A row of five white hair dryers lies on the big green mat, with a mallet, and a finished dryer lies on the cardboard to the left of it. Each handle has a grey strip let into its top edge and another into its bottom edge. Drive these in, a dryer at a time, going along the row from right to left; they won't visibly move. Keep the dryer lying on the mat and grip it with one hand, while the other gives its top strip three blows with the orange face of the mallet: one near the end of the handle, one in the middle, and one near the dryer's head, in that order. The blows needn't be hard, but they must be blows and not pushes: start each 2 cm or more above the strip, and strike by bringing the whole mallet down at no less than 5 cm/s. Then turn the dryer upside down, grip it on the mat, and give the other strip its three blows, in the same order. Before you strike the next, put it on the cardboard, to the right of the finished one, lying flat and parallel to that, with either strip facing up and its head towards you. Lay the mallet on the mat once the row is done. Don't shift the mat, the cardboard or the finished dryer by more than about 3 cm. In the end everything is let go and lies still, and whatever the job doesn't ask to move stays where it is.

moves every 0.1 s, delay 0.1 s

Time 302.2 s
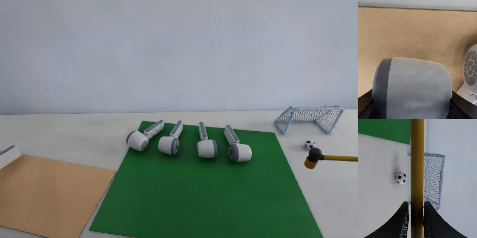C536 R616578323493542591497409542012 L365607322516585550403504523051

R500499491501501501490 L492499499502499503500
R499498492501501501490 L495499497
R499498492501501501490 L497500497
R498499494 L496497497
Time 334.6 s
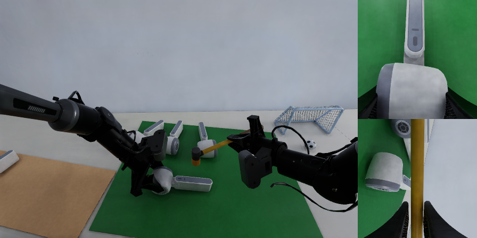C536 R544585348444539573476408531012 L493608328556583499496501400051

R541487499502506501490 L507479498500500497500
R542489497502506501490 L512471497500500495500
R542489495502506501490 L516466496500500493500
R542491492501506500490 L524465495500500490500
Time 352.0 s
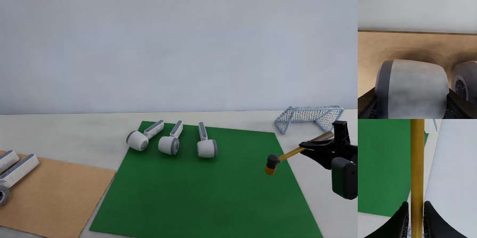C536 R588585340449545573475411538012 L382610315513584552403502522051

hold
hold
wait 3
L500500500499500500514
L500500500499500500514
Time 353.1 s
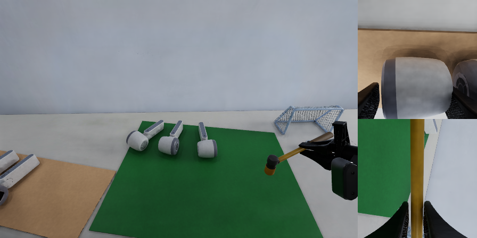C536 R587585339449545573476411538012 L382609315513584553403501522064

L499493497
L498485494
L498473490499502501500
L497464487499503502500
L501468494498509504500
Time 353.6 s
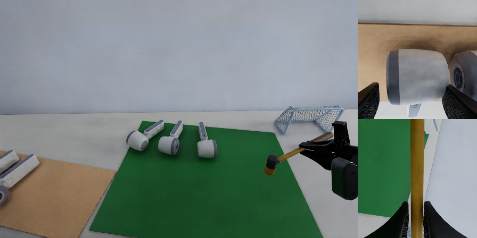C536 R587585339449545573476411538012 L382602313514584553403501525064

L506477502496513505500
L511489511495518507500
L515495518495521508500
L517499522495523508500
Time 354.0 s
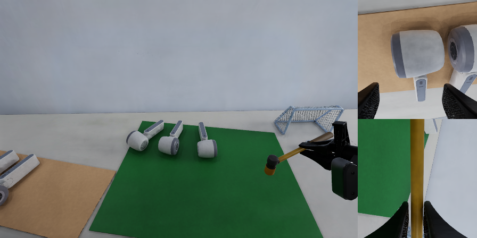C536 R587585339449545573476411538012 L384596315517587547409495541064

L517502524495523508500
L517504524495523508500
L518505523495523508500
L519505523495523508500
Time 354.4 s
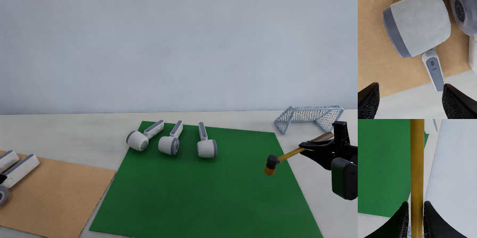C536 R587585339449545573476411538012 L391596325520591537425490565064

L520505524496524509500
L521505524496524509500
L522505525497524510500
L523505525497524510500
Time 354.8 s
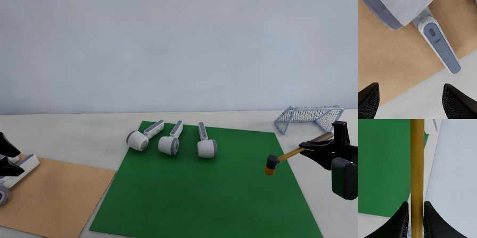C536 R587585339449545573476411538012 L397596332521593529443487581064

L524504525497524510500
L525504524497524511500
L526504524498524511500
L528504524499524511500
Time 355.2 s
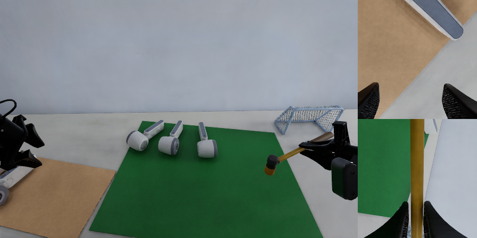C536 R587585339449545573476411538012 L406597341517596522467485593064

L529504525499524511500
L531504525499524511500
L532504524500524511500
L534503523500524511500
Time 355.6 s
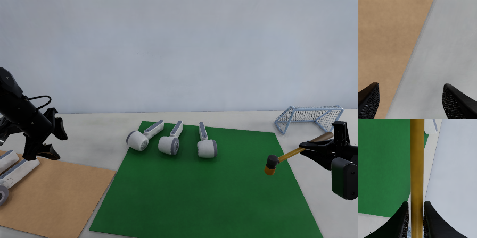C536 R587585339449545573476411538012 L418598350511598517497484599064

L536503523501523511500
L524502516501516508500
L525502515501516508500
L529502517502518509500
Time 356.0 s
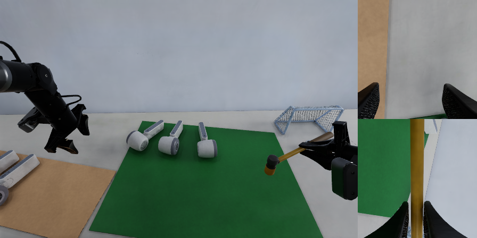C536 R587585339449545573476411538012 L428598356506599516518484597064

L523502515502515508500
L529502514502516508500
L532501515502517509500
L528501514502515508500
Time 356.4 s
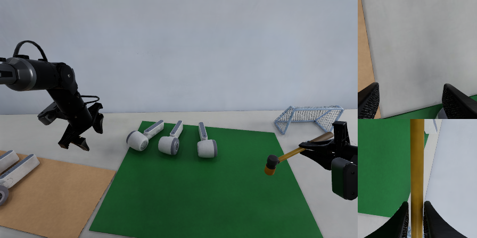C536 R587585339449545573476411538012 L438598360501599516536484592064

L532501513503516508500
L534501513503517508500
L531501511503516508500
L534500511503516508500
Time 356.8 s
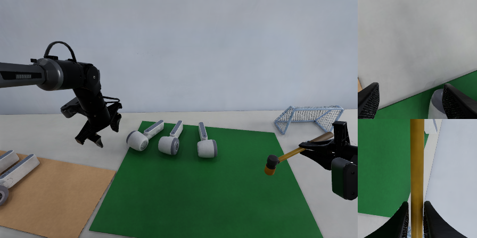C536 R587585339449545573476411538012 L448598363497598518550485585064

L536500510504517508500
L534500510504516508500
L537500508505516508500
L539499508505516508500
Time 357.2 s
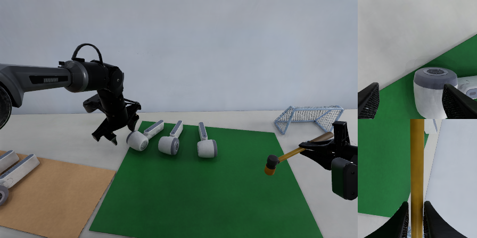C536 R587585339449545573476411538012 L461598365493597523566487574064

L537499507505515507500
L539499506505516507500
L541499504505516507500
L540498503505516507500
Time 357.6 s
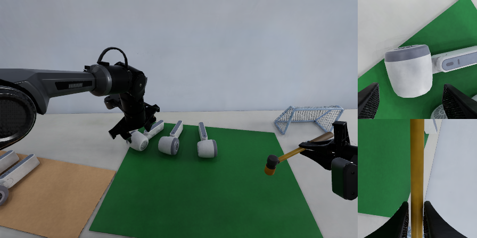C536 R587585339449545573476411538012 L473598366491596528576489563064

L542498501506516507500
L543498500506516507500
L543498500506516507500
L544498498507516507500
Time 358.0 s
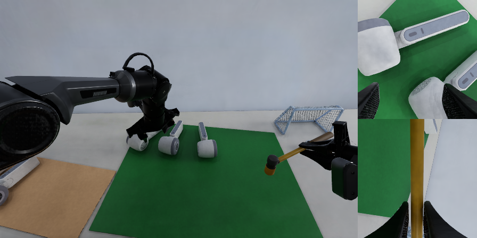C536 R587585339449545573476411538012 L487597365490593534587491549064

L544498496507515507500
L545497494507515506500
L532497497505511504500
L531497495505511504500
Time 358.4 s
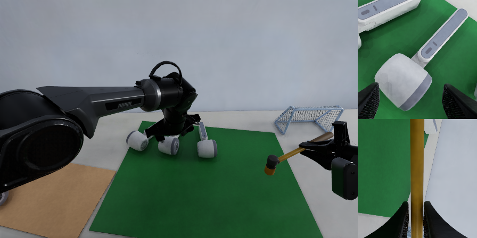C536 R587585339449545573476411538012 L501597363491591541594493535064

L534498494506512505500
L540497491507514506500
L534498492506512504500
L532498492506511504500
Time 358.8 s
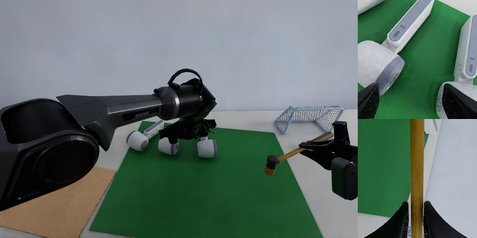C536 R587585339449545573476411538012 L512597359493588546597496523064

L529498493506510504500
L528498493506509503500
L526499493505509503500
L522499494504507502500
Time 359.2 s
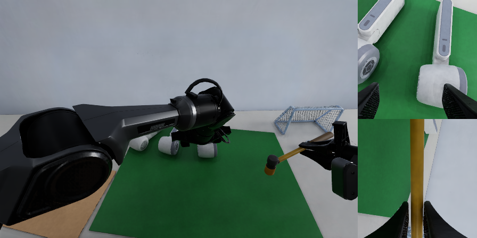C536 R587585339449545573476411538012 L520597356494586551599498514064

L516499497503506502500
L513499498503505502500
L511499498503504502500
L511499498503504502500
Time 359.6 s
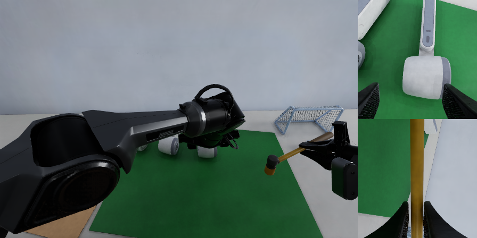C536 R587585339449545573476411538012 L524597355495585552600500510064

L512499497503504502500
L512499498503504501500
L511500498503504501500
L508500499502504501500
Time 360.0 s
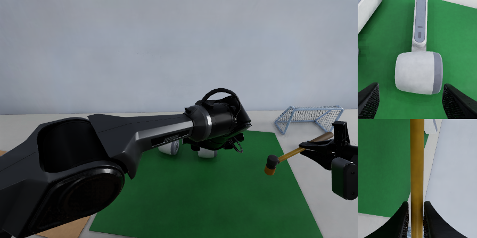C536 R587585339449545573476411538012 L527597353496584554600501507064

L507499501502503501500
L505499502502502500500
L505499501
L504499501
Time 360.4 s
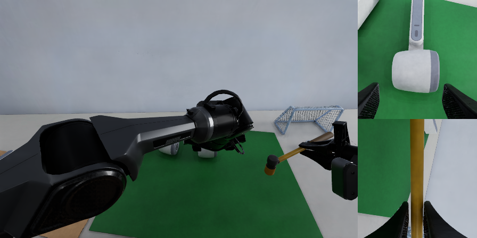C536 R587585339449545573476411538012 L527597353496584554600501506064

L504499501
L504499501
L504500501
L503500501
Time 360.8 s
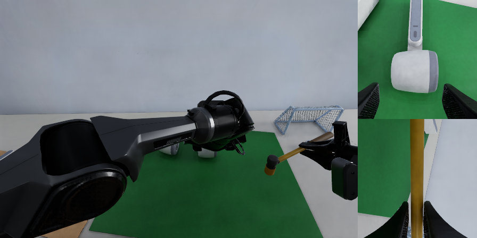C536 R587585339449545573476411538012 L528597353496584555600502505064

L502499501
L501498501
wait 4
L501505504500500500510
L501510508500500500510
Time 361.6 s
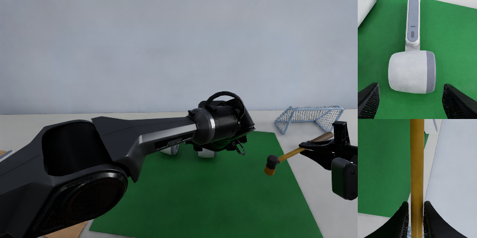C536 R587585339449545573476411538012 L529597354497583555600501505068

L501516512500500500506
L499519514
L498518514
L496514513
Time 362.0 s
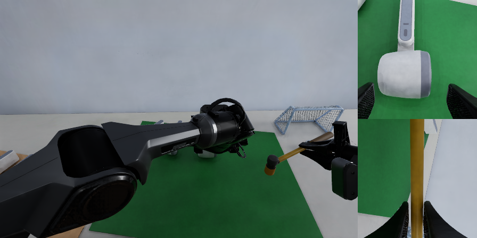C536 R587585339449545573476411538012 L530602356498583555600501504073

L496511512
L497507509
L497506508
L496506507
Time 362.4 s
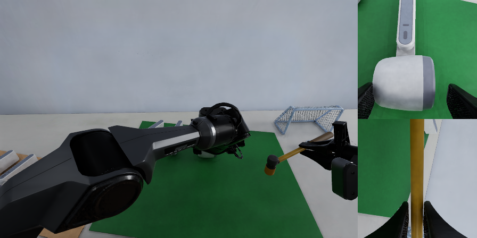C536 R587585339449545573476411538012 L530605358497583555600501504073

L496508508
L496509508
L496506507
L496504505
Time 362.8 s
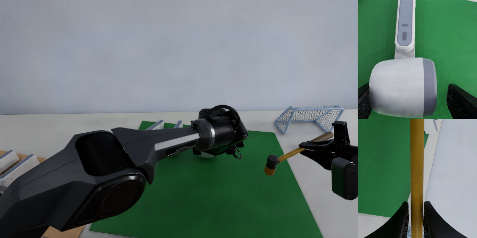C536 R587585339449545573476411538012 L530607360497583555600501504073

L496501504
L496500504
L496501504
L496501504
L496501503
L498501502
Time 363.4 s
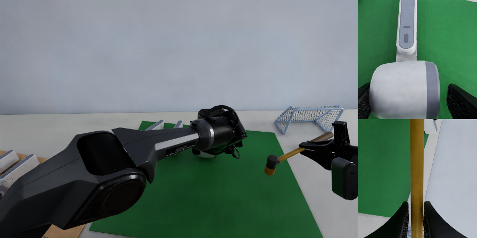C536 R587585339449545573476411538012 L529608361497583555600501504073

hold
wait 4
L500500499500500500495
L500500499500500500495
L500500499500500500491
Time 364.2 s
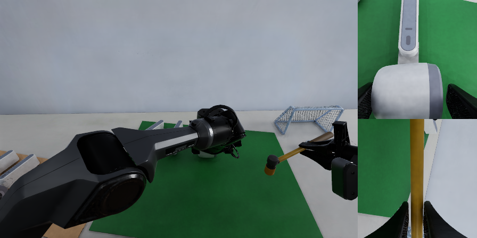C536 R587585339449545573476411538012 L529608361497583555600501504070

L500500500500500500491
L499500500500500500491
L499500500500500501491
L500500499500500500491
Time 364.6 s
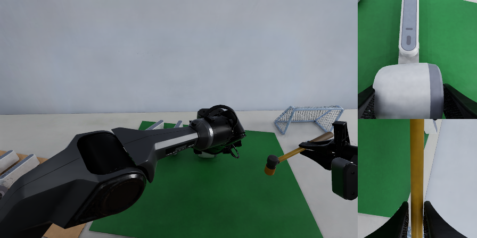C536 R587585339449545573476411538012 L529608361497583555600501504057

L500500499500500500491
L499500500500500500491
L499500500500500500491
L500500500500500500495
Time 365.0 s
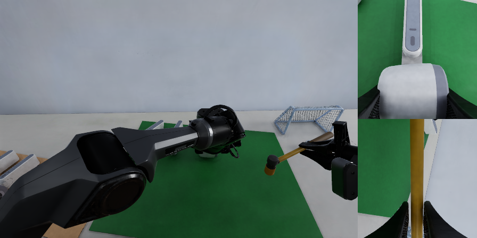C536 R587585339449545573476411538012 L529608361497583555600501504051

L500500499500500500495
L499497499500501500495
L498493499500502500506
L494489496500507501500
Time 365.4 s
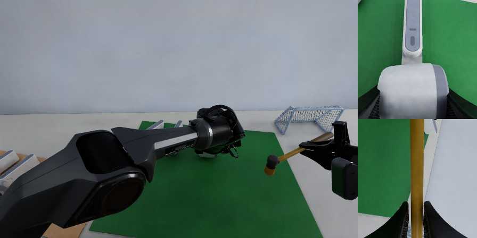C536 R587585339449545573476411538012 L529608361497583555600501503051

L492485493500511501500
L489484490501518500500
L487485488501522499500
L486489486501524498500
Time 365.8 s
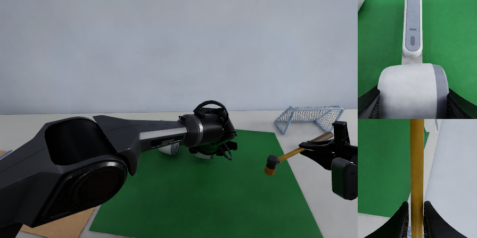C536 R587585339449545573476411538012 L524605357504584554599504486051

L487492486501525498500
L487492486501525498500
L487492485501526498500
L487492486501525498500
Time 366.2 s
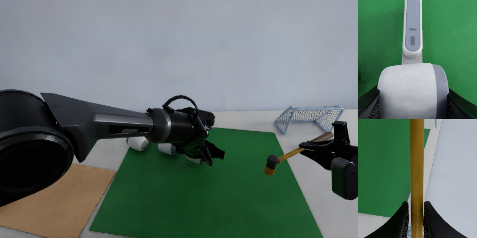C536 R587585339449545573476411538012 L518605351519585550591505458051

L488492486501524498500
L488492487501523498500
L488492488501522498500
L488492489502522498500
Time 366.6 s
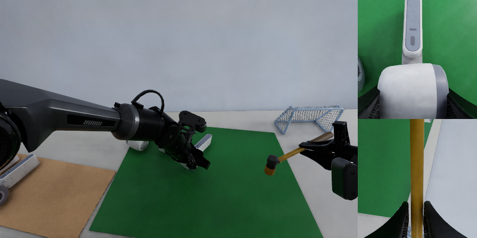C536 R587585339449545573476411538012 L512604345531586541576503435051

L488492489502521497500
L488492489502522497500
L487492489502523498500
R495499504 L486493486501524498500
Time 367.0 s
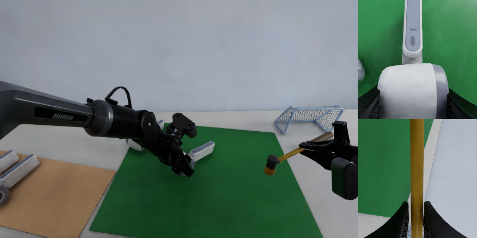C536 R587585339449545573476411538012 L506604341541585532557503418051

R489497507501499500490 L486494484500525499500
R476497512501497499490 L487495483500524498500
R467497516502496499490 L488496483499523498500
R471498514501497499490 L492495486499518498500
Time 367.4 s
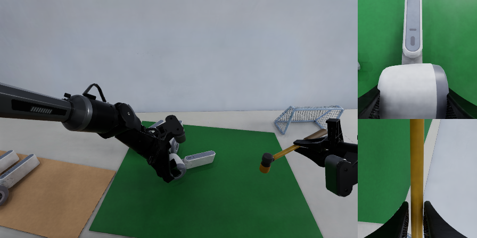C536 R581584342446544571474410536012 L500603336548585520534503406051

R470499513501498499490 L493495487499517498500
R467501513500498499490 L492495486499517498500
R467502512500498499490 L493495486499516498500
R464502511500497500490 L493497486499516497500
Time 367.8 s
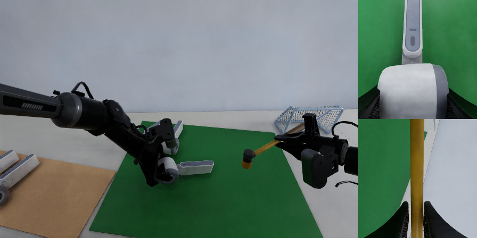C536 R569584346443544569472410534012 L496603333551586511515504401051

R463503509500497500490 L493499486498515497500
R466503508499497500490 L494500487498514497500
R469505505 L498503490498509498500
R474506503498498500490 L501506493497506498500
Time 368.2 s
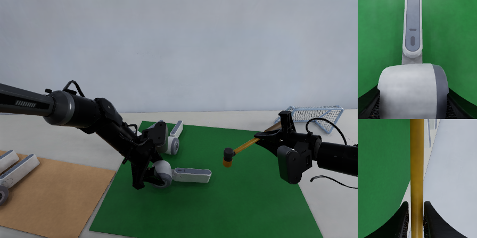C536 R556584348439544566471410533012 L493604330552585504499505400051

R479506503 L502507494497503498500
R483506502498499500490 L502507495497502497500
R486506502 L503505495497502497500
R490506501 L504503497497501497500
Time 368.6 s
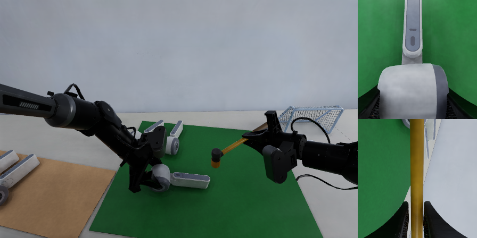C536 R550584348437544564471410533012 L492606329552585501496504400051

R492507501498500499490 L504502497497500498500
R493508501 L504502497497500498500
R492508501498499499490 L504503497497500498500
R492508501 L504505497497500498500
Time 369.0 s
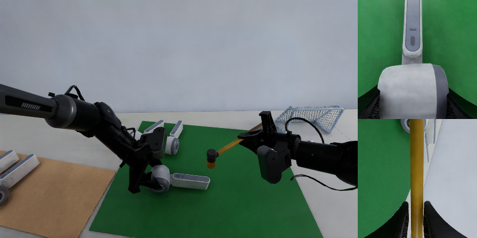C536 R548585348437544564470410533012 L492607329552585501496504400051

R493507501 L504505497498500498500
R496506502 L505504497498500498500
R498505502 L504503497498500498500
R500505501 L504503497497499498500
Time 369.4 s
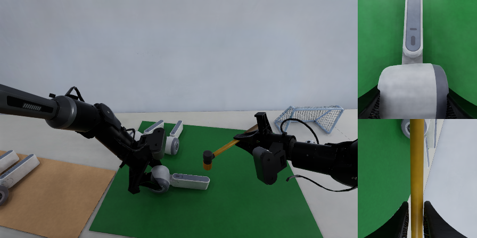C536 R545586348436544563470410533012 L492607329553585502496504400051

R500505501 L504502497497499498500
R500505501 L504502497497499498500
R500505501 L503501498
R501504501 L502501498
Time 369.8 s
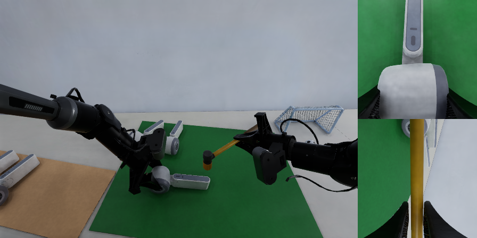C536 R546586348437545563470411534012 L492608329553585501497503400051

R500503501 L502501498
L502501498
L501501498
L501500498
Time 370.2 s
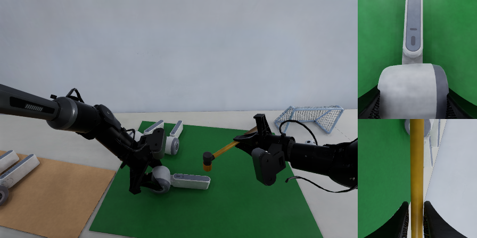C536 R546587348437546563470411534012 L492608329554584501497503400051

L501500498
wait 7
R498499502
R497498504
R497513501
R499529497
R500540493
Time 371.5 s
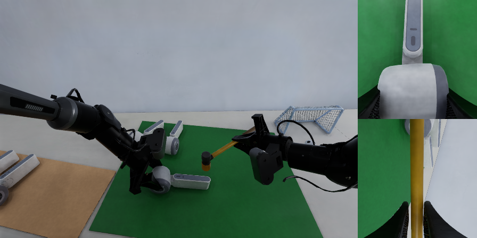C536 R545591349437546563469411535012 L492608329554584500497502400051

R499530492
R498510494
R498497496
R490485498
